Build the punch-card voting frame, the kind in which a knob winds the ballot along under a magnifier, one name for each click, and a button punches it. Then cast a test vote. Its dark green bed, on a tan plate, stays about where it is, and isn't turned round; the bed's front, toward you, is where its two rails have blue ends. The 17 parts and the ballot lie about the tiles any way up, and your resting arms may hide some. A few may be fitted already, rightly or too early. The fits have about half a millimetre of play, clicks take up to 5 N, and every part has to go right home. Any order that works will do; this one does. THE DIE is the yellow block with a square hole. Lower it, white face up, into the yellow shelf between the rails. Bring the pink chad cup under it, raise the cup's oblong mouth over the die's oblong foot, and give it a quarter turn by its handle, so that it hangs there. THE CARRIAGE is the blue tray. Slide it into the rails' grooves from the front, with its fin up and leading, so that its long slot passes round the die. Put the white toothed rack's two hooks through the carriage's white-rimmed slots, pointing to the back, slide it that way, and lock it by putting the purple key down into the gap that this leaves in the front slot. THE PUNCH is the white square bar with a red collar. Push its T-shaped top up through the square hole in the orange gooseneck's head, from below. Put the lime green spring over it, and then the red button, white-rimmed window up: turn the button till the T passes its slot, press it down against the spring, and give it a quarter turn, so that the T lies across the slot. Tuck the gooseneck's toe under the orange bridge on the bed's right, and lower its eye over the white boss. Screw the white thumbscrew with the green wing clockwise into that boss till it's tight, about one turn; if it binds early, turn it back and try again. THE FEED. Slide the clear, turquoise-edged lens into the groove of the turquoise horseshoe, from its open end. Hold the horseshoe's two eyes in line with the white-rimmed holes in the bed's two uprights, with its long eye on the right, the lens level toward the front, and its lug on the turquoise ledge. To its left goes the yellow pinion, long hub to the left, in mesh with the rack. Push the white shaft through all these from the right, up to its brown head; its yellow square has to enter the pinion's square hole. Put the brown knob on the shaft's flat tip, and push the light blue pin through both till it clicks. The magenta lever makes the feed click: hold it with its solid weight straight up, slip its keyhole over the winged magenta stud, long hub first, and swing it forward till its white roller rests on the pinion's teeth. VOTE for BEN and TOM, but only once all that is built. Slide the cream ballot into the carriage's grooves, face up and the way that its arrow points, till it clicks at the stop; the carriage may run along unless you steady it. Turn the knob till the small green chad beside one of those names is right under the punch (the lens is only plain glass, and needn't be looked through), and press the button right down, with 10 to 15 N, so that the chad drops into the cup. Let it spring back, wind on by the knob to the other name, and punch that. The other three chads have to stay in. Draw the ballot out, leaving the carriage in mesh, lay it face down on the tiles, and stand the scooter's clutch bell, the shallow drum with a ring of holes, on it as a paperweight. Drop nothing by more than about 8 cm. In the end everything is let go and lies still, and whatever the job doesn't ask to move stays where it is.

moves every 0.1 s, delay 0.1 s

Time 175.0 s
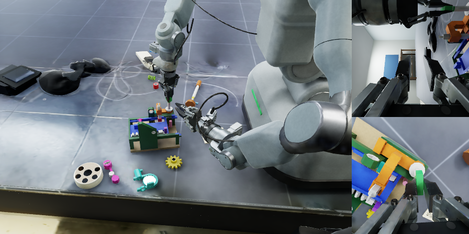C541 R491685491500600499571500570011e518570570 L500664455434502575503600499020e573590350

hold
hold
hold
hold
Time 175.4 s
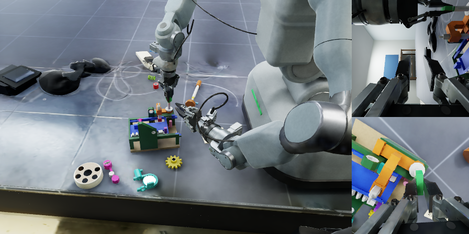C541 R491685491500600499572501570011e519572571 L500664455434502575503600499020e573590350

R500500500500500500536
R500500500500500500536
R500500500500500500529
R500500500500500500510
hold
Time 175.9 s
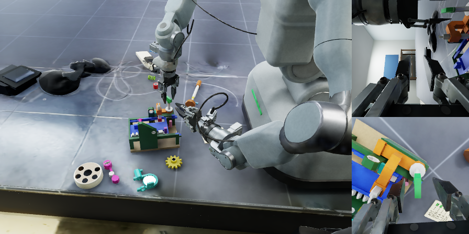C541 R491685491500600498572501570045e519572571 L500664455434502575503600499020e573590350

hold
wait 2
R500500500500478500500
R500500500500455500500
R499499502501449501500e494491498
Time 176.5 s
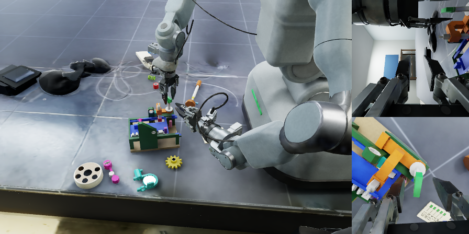C541 R492686491501600498544501590045e518570570 L500664455434502575503600499020e573590350

R499499502500449501500e495492498
R502500500500449500500
R500499501500449500500
R501499499500449500500
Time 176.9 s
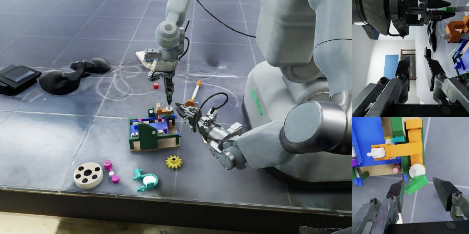C541 R493685493501600498468502595045e513562567 L500664455434502575503600499020e573590350

R500500502500449501500e475459477
R501500501500449500500e465440460
R498498508503448501500
R498499510503449501500
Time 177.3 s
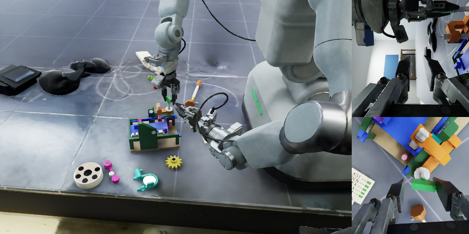C541 R492686495501600498406501535045e503545553 L500664455434502575503600499020e573590350

R501500506501450500500e483461456
R500499503500450500500e485461451
R497499506502448501500
R499500507501449501500
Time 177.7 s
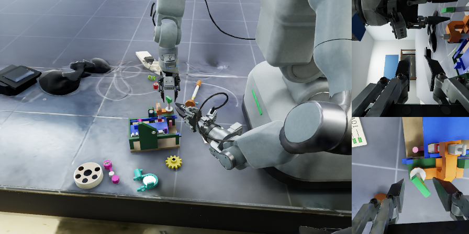C541 R490686496501600499409500459045e499533539 L500664455434502575503600499020e573590350

R500499504501449501500e498489480
R501500505501472500500e500497495
R504500499500495499500
hold
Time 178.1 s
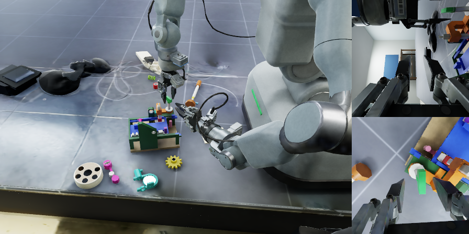C541 R489686497501600500428500430045e498529533 L500664455434502575503600499020e573590350

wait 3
R500498500
R500496501500499500500
R500497501500499500460e501503512
R501499501500499499460e501505512
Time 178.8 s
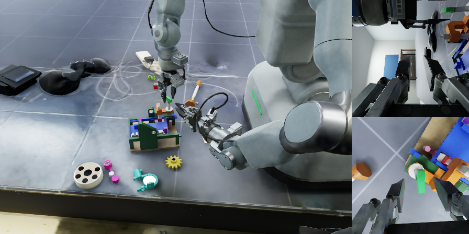C541 R489684497500600500429500429034e498529533 L500664455434502575503600499020e573590350

R502501499499500499467
R500501498500500500486
R501501499500500500492
R502501499500500500492
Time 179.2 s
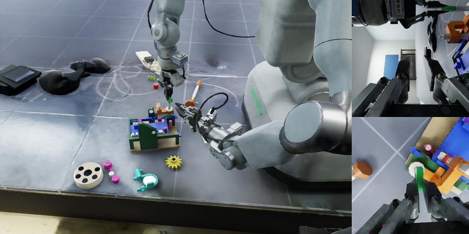C541 R489684497500600500429501430009e498530536 L500664455434502575503600499020e573590350

R501501499499500500492
hold
R501501499
R501501499
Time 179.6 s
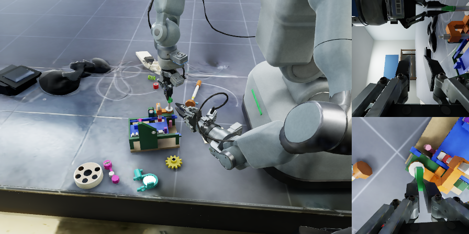C541 R489684498500600500427500431009e498530537 L500664455434502575503600499020e573590350

R501501499
R501501499
R501501499
R502501499
R502501499
R501501499
R501501499
R501501499
R501501499
R502501499
R501501499500508499492
R501501499500515499492
R501501500500517500492
R501501500500518500492e504515524
R501501500500518500492e505516524
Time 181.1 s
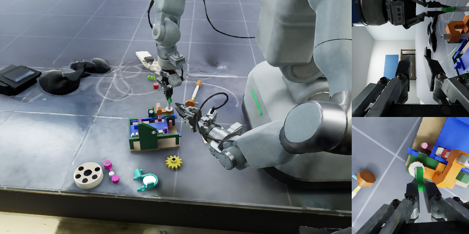C541 R490684498500600500414501449009e499533541 L500664455434502575503600499020e573590350

R501501499499518499492
R501501500500518500492
R501501499500518500492
R501501499500518500492e501503503
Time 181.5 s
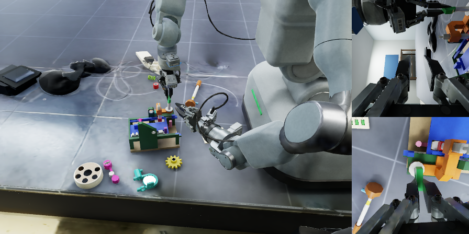C541 R491684498501600500402501478009e500538548 L500664455434502575503600499020e573590350

R501501499500518500492e500500499
R500501499500516500492
R501501499500517500492
R501501499499518500492e500501501
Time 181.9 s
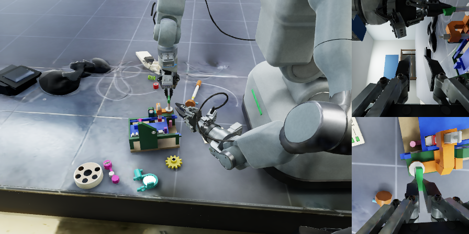C541 R492685498501600500400501501009e501539550 L500664455434502575503600499020e573590350

R500501499499517500492e498497496
R500501499500516500492
R501501499500517500492
R501501499500518500492e499499498
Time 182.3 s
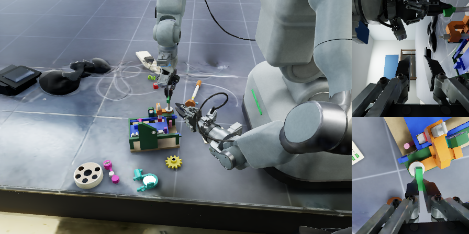C541 R492685497501600499404501528009e501540551 L500664455434502575503600499020e573590350

R500501499500518500492e497494492
R500501499500517500492
R500501499500517500492
R500501499500517500492e498496493
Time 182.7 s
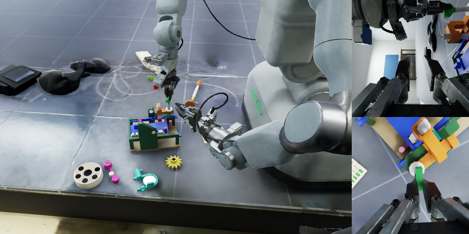C541 R493685496501600500417501556009e501539550 L500664455434502575503600499020e573590350

R500501499499517500492e496491489
R500501499500517500492
R500501499500518500492
R500501499500518500492
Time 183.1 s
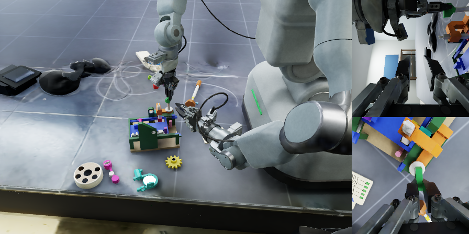C541 R494685495501600500432501573009e501539549 L500664455434502575503600499020e573590350

R499501499500518500492e499499498
R499501499500518500492e499499497
R499501499500517501492
R499501499499517501492
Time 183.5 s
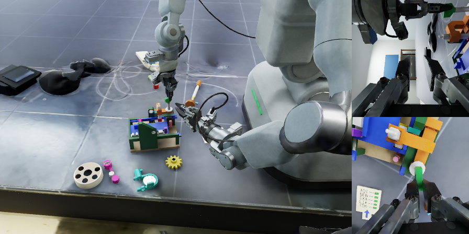C541 R494685494501600500454501589009e501540550 L500664455434502575503600499020e573590350

R499501499499518500492
R498501499500518500492
R498501499500518500492
R498501499500519501492e509518518
